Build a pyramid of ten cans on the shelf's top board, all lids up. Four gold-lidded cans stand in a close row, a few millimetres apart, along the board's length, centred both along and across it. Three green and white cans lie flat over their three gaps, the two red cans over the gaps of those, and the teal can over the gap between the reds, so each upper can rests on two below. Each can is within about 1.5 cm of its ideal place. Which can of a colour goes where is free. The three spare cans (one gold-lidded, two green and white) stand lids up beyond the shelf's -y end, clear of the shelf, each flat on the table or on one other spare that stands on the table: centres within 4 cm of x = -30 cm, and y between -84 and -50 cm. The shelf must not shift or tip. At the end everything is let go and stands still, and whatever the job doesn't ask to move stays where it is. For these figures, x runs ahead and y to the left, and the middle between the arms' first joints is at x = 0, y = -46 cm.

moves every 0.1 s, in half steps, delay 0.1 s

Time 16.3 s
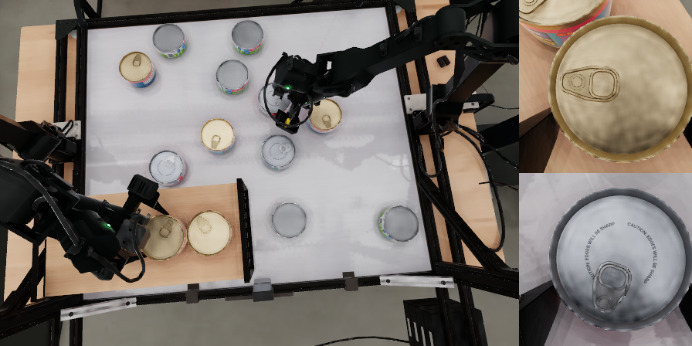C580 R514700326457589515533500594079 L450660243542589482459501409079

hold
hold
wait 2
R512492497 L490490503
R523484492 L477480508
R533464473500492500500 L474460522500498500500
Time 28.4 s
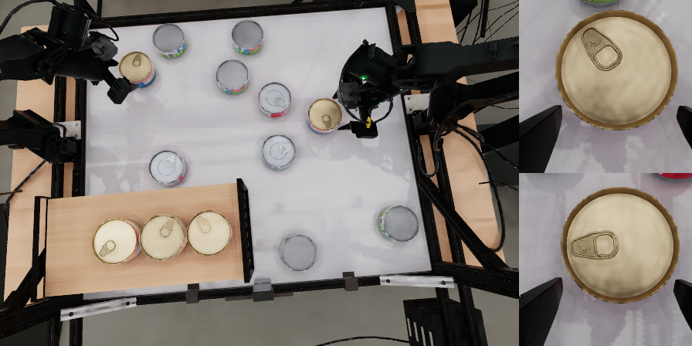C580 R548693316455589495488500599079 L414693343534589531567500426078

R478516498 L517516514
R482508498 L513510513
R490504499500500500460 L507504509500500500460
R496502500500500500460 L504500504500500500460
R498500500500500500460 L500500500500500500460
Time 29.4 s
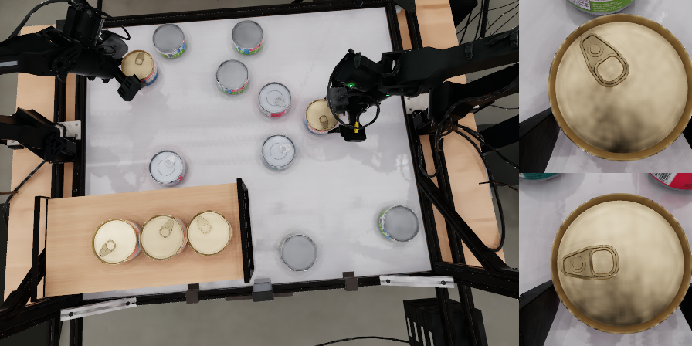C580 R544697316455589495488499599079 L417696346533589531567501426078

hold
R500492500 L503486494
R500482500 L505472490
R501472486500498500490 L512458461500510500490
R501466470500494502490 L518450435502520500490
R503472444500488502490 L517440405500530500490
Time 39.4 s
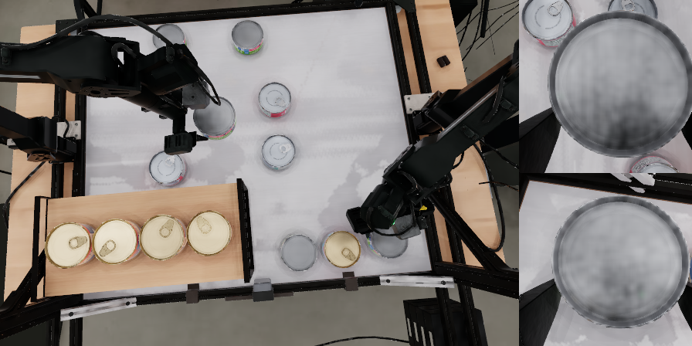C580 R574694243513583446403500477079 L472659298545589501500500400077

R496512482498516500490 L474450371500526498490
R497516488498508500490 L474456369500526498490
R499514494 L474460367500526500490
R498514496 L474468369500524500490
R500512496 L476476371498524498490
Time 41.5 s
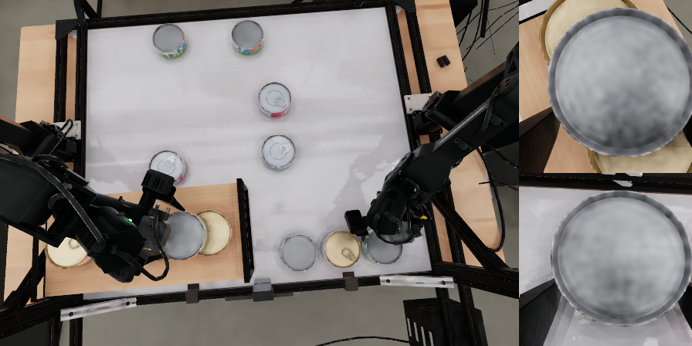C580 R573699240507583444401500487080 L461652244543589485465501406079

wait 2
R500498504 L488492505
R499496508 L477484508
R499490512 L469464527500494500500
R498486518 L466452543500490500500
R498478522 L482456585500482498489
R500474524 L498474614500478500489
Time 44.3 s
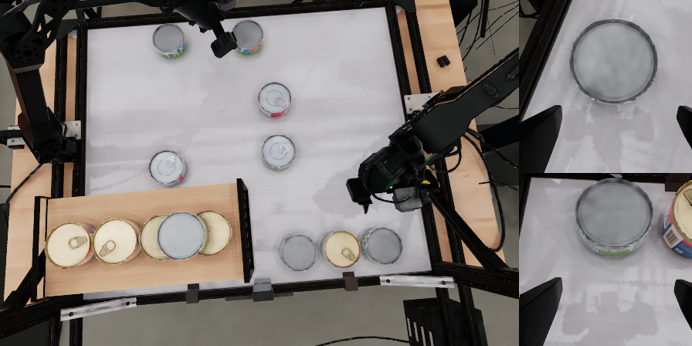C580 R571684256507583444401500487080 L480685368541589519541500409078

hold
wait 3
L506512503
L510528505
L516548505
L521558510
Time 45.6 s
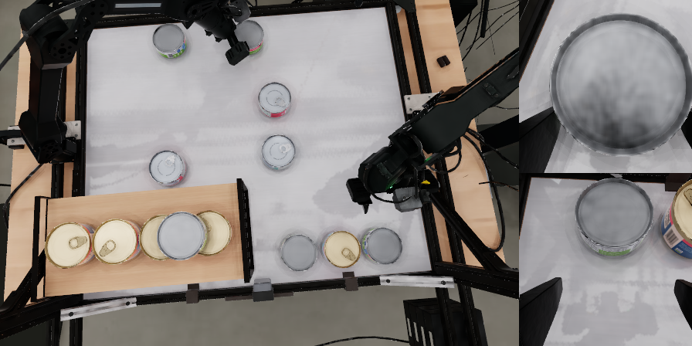C580 R571684256507583444401500487080 L487699371541589519541500409078

L506500503500500500460
L500502500500500500460
L500500500500500500460
L500502500500500500460
hold
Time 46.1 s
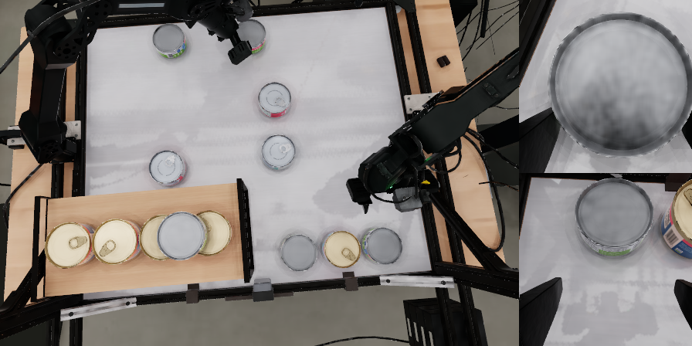C580 R571684256507583444401500487080 L489699372541589519541500409078

L497490494
L491478487
L474468457500508500490
L462462432500514500490
L446458405500520500490
L442450390500524500490
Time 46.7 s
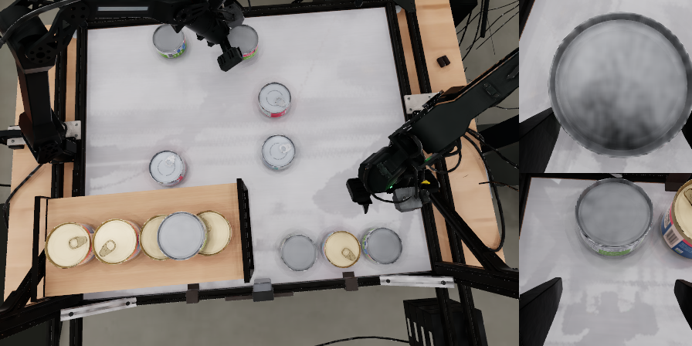C580 R571684256507583444401500487080 L482692362542589517536501407078

L438444382500526500490
L438444382500524500490
L439444380500524500490
L440444382500524500490
L441444380500524500490
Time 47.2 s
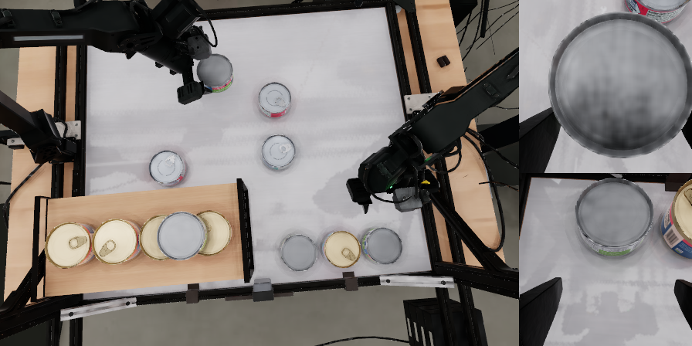C580 R571684256507583444401500487080 L467678333544589508515501401078

L443444380500524500490
L445442380500524498490
L445444380500524500490
L445444378500524500490
L447446379498526500490
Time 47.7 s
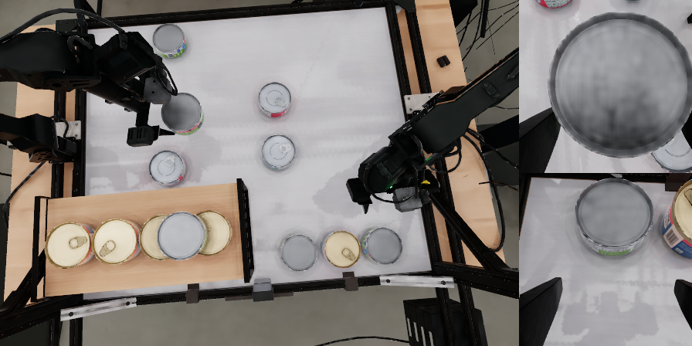C580 R571684256507583444401500487080 L453663302545589498493501400078

L449446377498526500490
L451446377500526498490
L455448373500526498490
L459452372500526498490
L466460368498526500490
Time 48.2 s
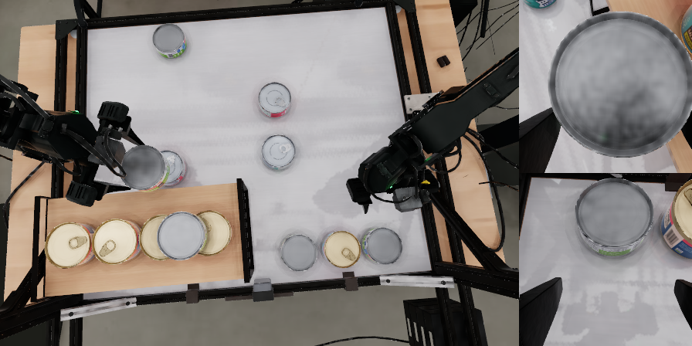C580 R571684256507583444401500487080 L440650271544589487470501405078

L474468369498526500490
L492490395500522500490
L506508416500518498490
L514522453500510498490
L516526475
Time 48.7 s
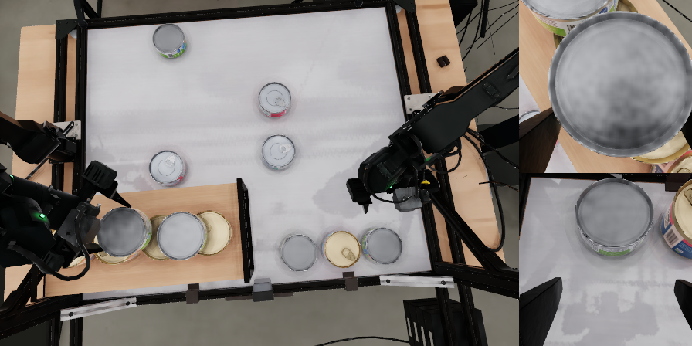C580 R571684256507583444401500487080 L437648245540589479453501412077

L513524493
L506520497
L504510500498502500514
L502504498
hold
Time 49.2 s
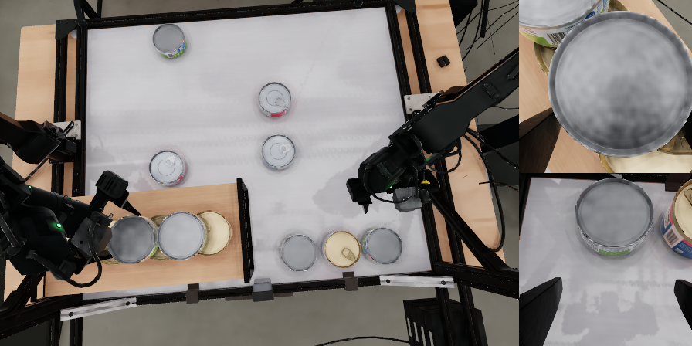C580 R571684256507583444401500487080 L439652243541589478452501413078

hold
hold
hold
L487490507
L479476510
L473462536500490500500
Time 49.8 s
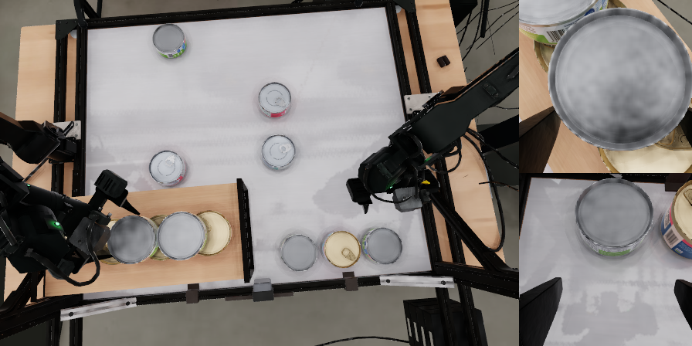C580 R571684256507582444401500487080 L438651243540589478451501413079

L471454556500482500500
L475470598500470500489
L480492627500460500489
L487516641502456502504
L489528642502456502509
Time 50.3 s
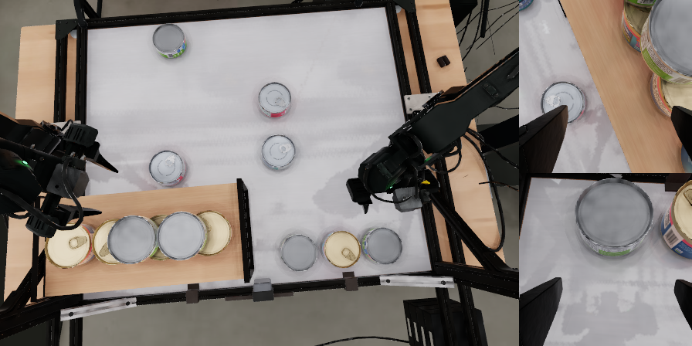C580 R571684256507582444401500487080 L432645265544589489473501404071

L491538642500456500506
L493542640500456500500
L493548638500458500500
L495550638500460500500
L495554638500460500500
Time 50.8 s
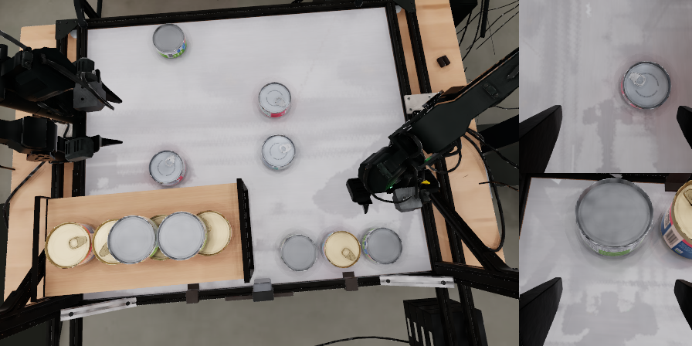C580 R571684256507582444401500487080 L430655301545589506512501401078

L495554638500462500500
L496558636500462500500
L498558636500462498500
L498562636500462498500
L496564636500462500500
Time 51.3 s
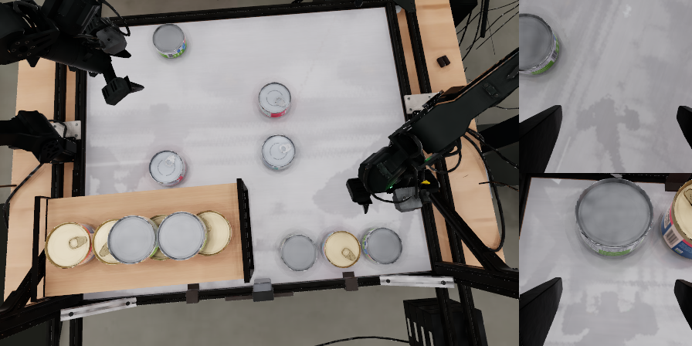C580 R571684256507582444401500487080 L430669335541589521544500410078

L497562624500466500500
L498560612502470500500
L501544580502480500500
L501534550500488500500
L502516522
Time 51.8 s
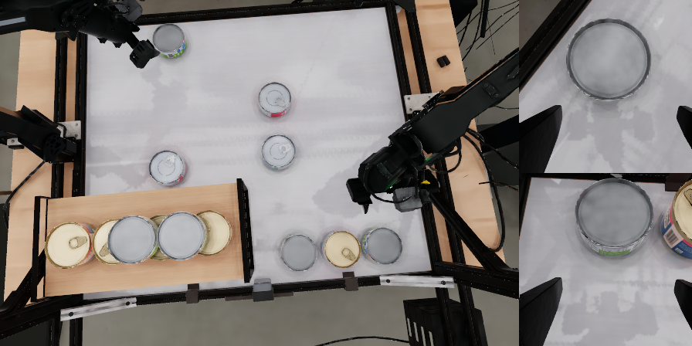C580 R571684256507582444401500487080 L430684361534589530565501424078

L501506506
hold
hold
L504512504
L507526507
L515546509
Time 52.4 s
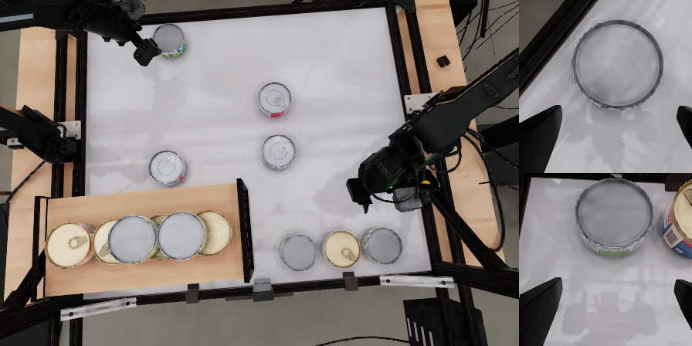C580 R571684256507582444401500487080 L430687364534589530566501425078

L521558512
L519550516
L519538516
L517520516
L515510513
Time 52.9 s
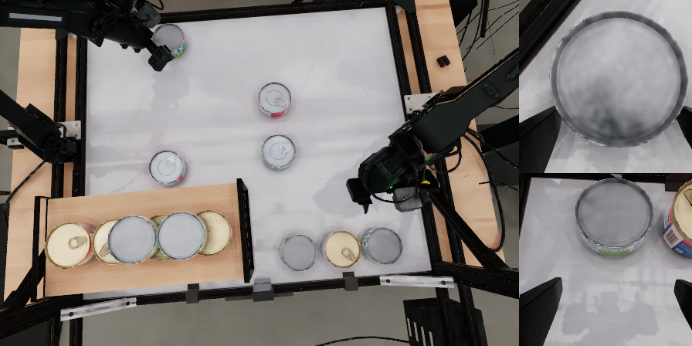C580 R571684256507582444401500487080 L435698367534589530566500424078

L509504509502500500460
L504502502500500500460
L500500500500500500460
L500500500500500500460
L500502500500500500460
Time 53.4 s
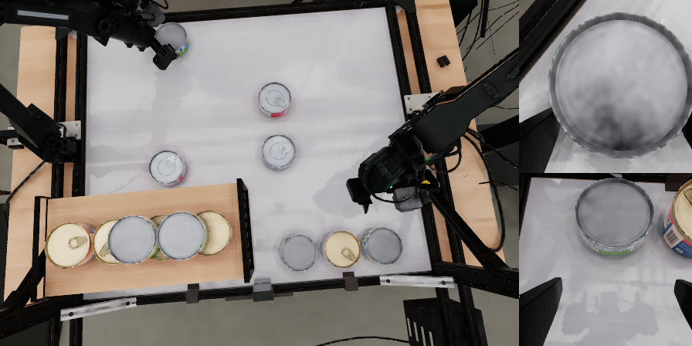C580 R571684256507583444401500487080 L436699368534589530565501424078

hold
hold
L498484496
L497468494
L491444467500510500490
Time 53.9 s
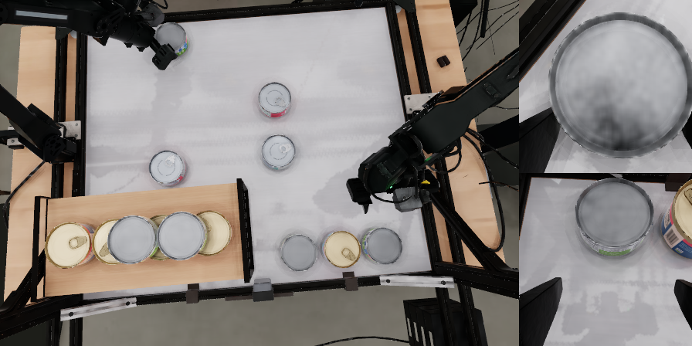C580 R571684256507583444401500487080 L436697367534589530565500424078

L487426445500518500490
L478420410500530500490
L474418389500536500490
L473426375500542500490
L472430371500542500490
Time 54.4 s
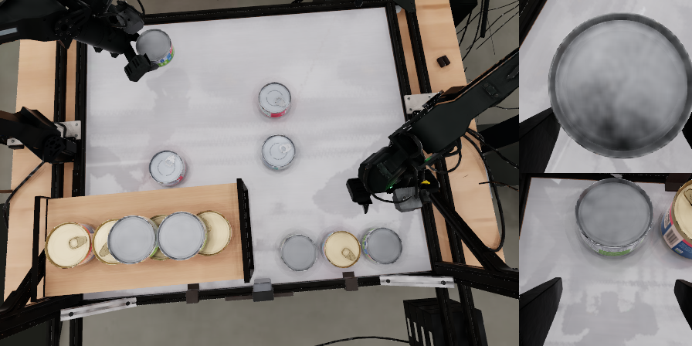C580 R571684256507582444401500487080 L431679348539589522548501412078

L472438369500542500490
L472440367500542500490
L472444367500544500490
L474446367500544498490
L476448365500544498490
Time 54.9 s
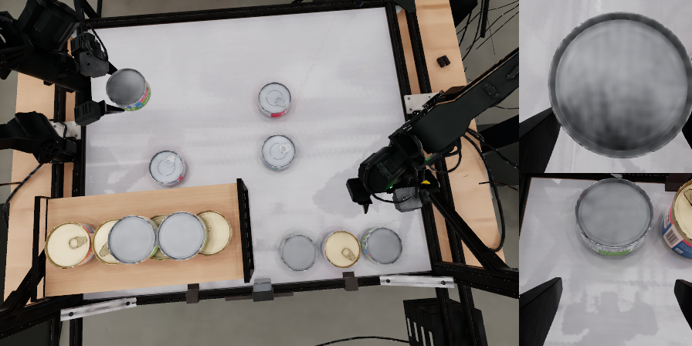C580 R571684256507582444401500487080 L424663315544589506511501401078

L476452365500544500490
L476452365500544500490
L478454363498544498490
L481460362498544496490
L483464360498546498490
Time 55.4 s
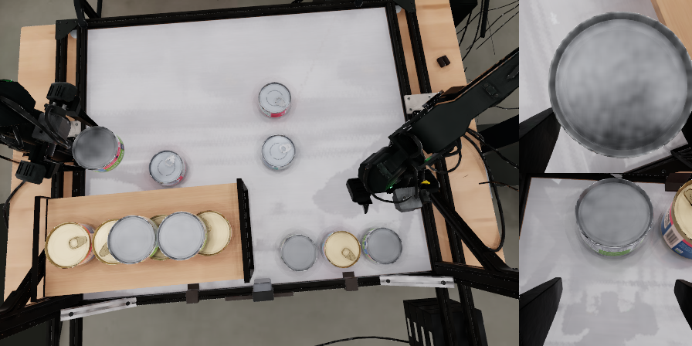C580 R571684256507582444401500487080 L417651280544589487471500404078

L487472360500546500490
L491476361500546498490
L498490385498536498490
L504504408498528500490
L511516443500518500490
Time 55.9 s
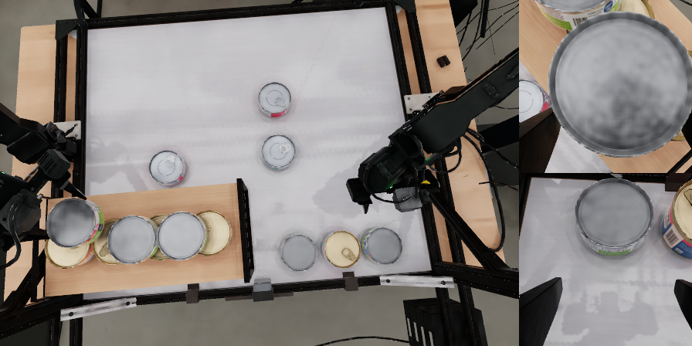C580 R571684256507582444401500487080 L415647248537589473439501420078

L515520465500512498490
L513520485
L509518491
L504510496498500500514
hold
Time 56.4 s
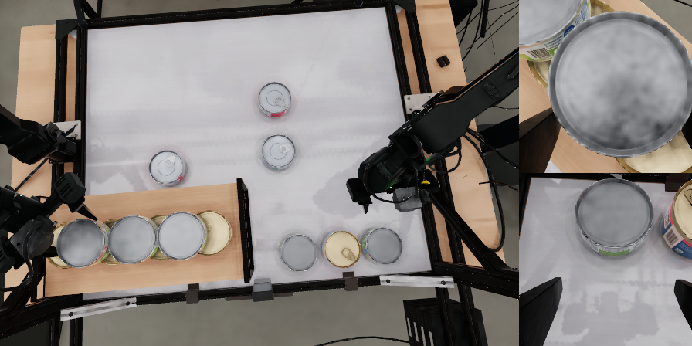C580 R571684256507582444401500487080 L417652242535589471434501425078

hold
hold
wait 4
L491490505
L485480513
L486462527502496500500
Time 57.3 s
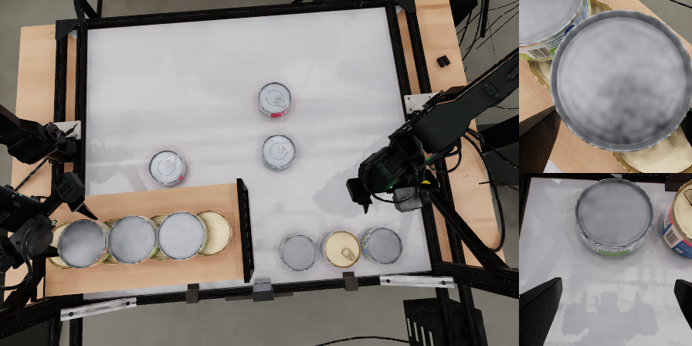C580 R571684256507582444401500487080 L417651242535589470433501425079

L491448535500492500500
L523456558500484500489
L551472575500476500489
L576498589502474500504
L588512594500472500509
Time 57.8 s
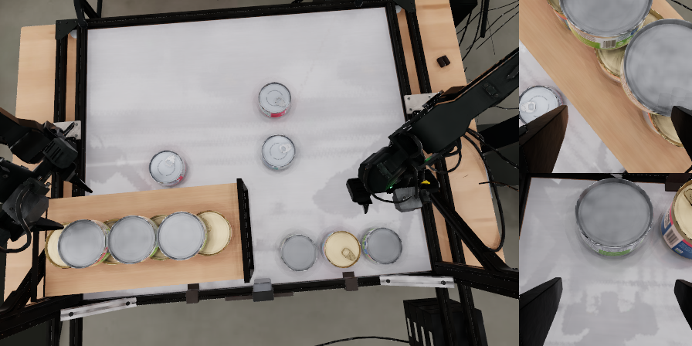C580 R571684256507583444401500487080 L422642256539589475444501417071

L596528597500472500506
L596534595500474500500
L596540593502474500500
L594544591500474500500
L594550591500476500500
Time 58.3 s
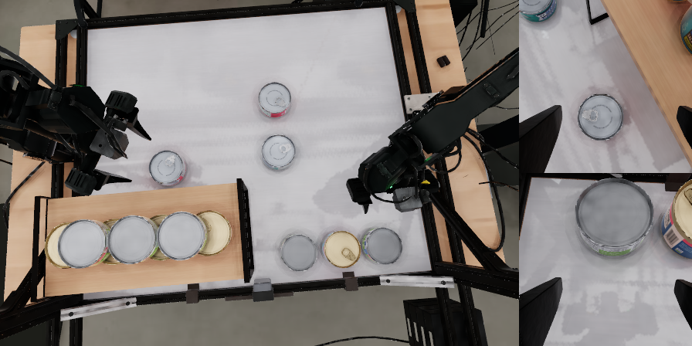C580 R571684256507583444401500487080 L446650279543589485465501406078

L594550591500476500500
L594552587500478500500
L594554587500476500500
L592556587500476500500
L592556587500478500500
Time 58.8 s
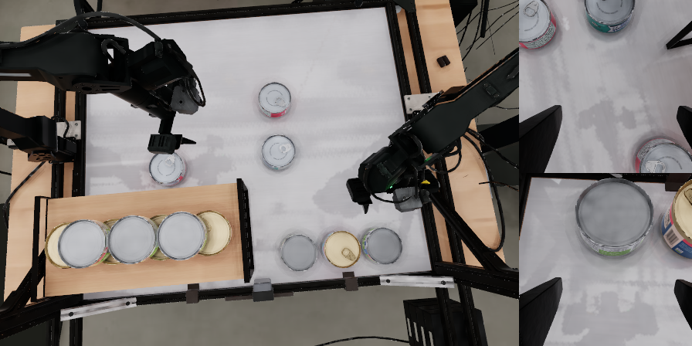C580 R571684256507583444401500487080 L470663302545589494486500401078

L592560587500478500500
L590562587500478500500
L583562580500480500500
L574560571500484500500
L552548549500490500500
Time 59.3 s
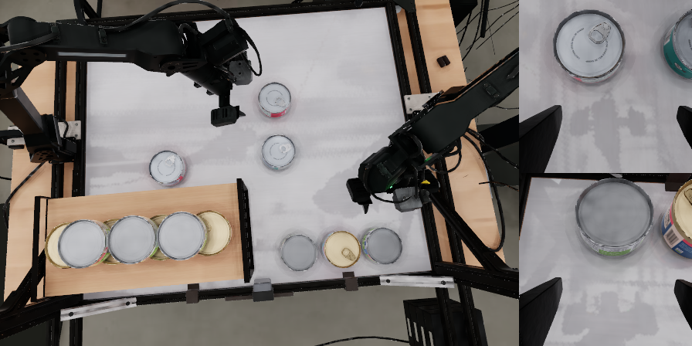C580 R571684256507583444401500487080 L492679322545589502504500400078

L531534529500494500500
L513516511
L504506504
hold
hold
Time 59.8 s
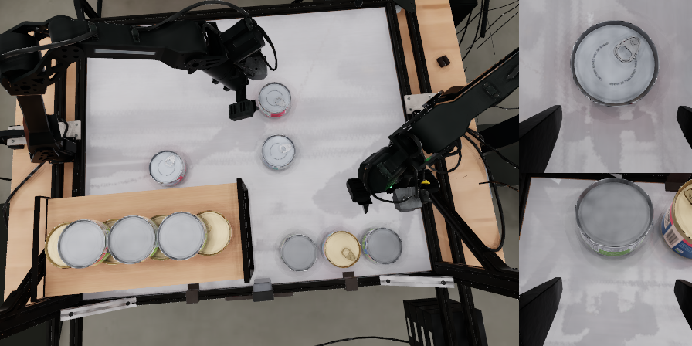C580 R571684256507583444401500487080 L498685327545589504507500400078

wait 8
L506514499
L512526501
L520546504
L526558502
L528550503
L528536503
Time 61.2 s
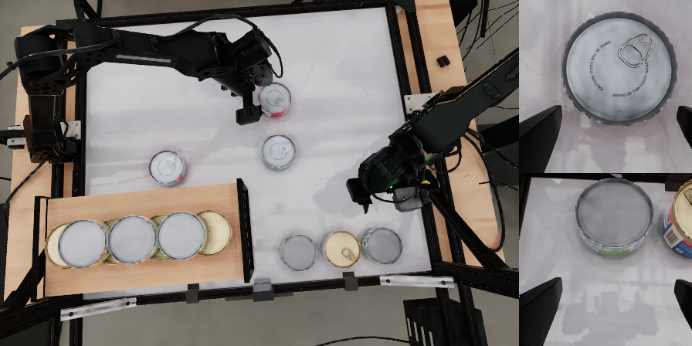C580 R571684256507583444401500487080 L502695328545589503507500400078

L524518504
L520510504
L512504501502500500460
L506500501502500500460
L502500498500500500460
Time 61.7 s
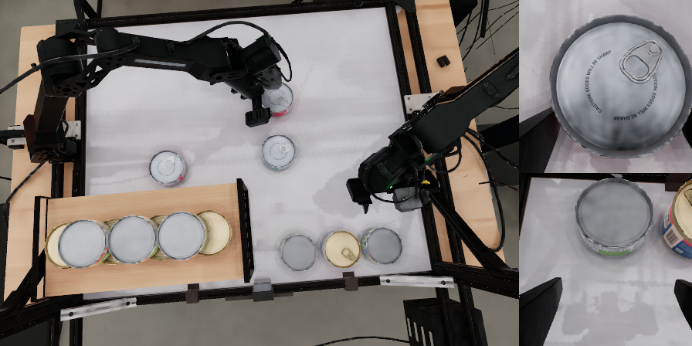C580 R571684256507583444401500487080 L506699328545589504508501400078

L502500500500500500460
L500502500500500500460
hold
hold
L498486498
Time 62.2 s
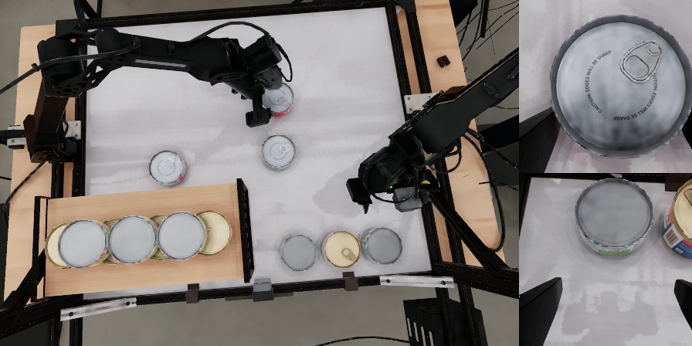C580 R571684256507583444401500487080 L506699328545589504508501400078

L496468498
L489434485500502500490
L486402473
L473386449500506498490
L460380432500508498490
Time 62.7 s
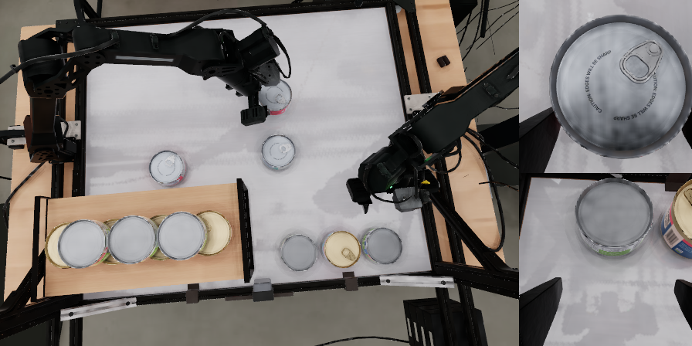C580 R571684256507583444401500487080 L503685324544590503506501400078

L452388415500512498490
L446396409500512498490
L441410400500516500490
L437416396500516500490
L436422392500518498490
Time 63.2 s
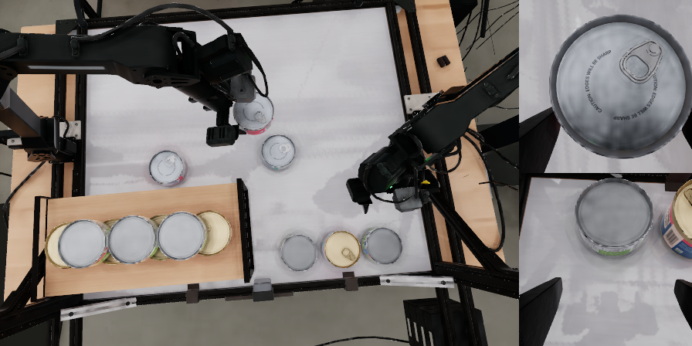C580 R571684256507583444401500487080 L491659302545589498495501400078

L434428390498518498490
L428438387498518498490
L426442385500518498490
L422450384500520500490
L420456384500522500490
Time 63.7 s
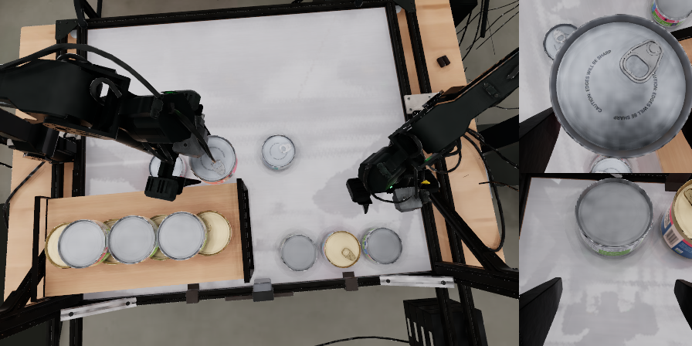C580 R571684256507583444401500487080 L473643274544589491478501402078

L418466386498522498490
L418476388498522498490
L432494409498518498490
L444508429500514500490
L468522459500508500490
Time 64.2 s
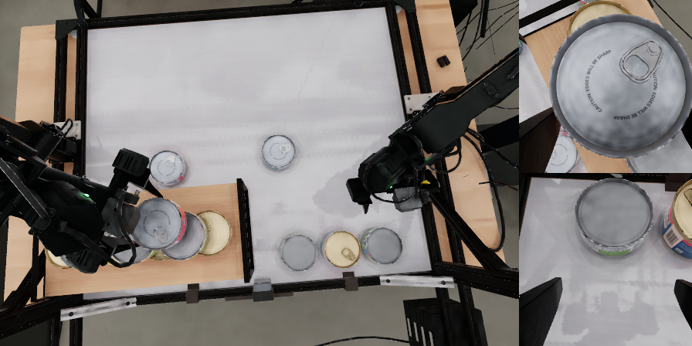C580 R571684256507583444401500487080 L453638247542589483461501408078

L484528476
L497526492
L498518496
L500506500498500498514
hold
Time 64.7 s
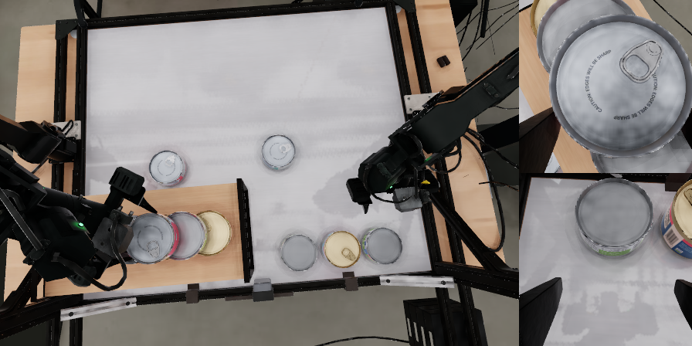C580 R571684256507583444401500487080 L450644243541589482458501409078

hold
hold
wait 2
L489492507
L477484514
L462480543500504500500
